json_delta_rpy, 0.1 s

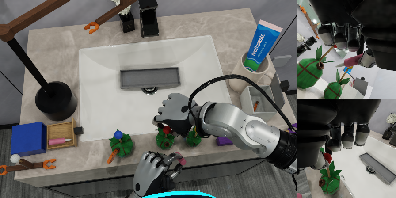R 268 -30 102, -7 5 -100, -61 -79 0, 18, tips -8 -82 147, -10 -115 145, 6 -80 107, 19 -83 99, 33 -86 91. L 196 -56 87, 37 -92 -13, 63 14 76, 13, tips -4 81 144, -7 110 143, 7 78 106, 19 80 98, 33 85 91. Camera 76 30 669, 44 -4 -90, -8 -100 0

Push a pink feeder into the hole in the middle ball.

{"right": {"position": {"x": -0.7, "y": 0.4, "z": 0.8}, "rotation": {"roll": -0.1, "pitch": 0.1, "yaw": 2.7}, "grip": 0.02}, "left": {"position": {"x": 2.5, "y": 1.3, "z": -1.8}, "rotation": {"roll": 0.4, "pitch": -0.7, "yaw": 0.1}, "grip": 0.00}}
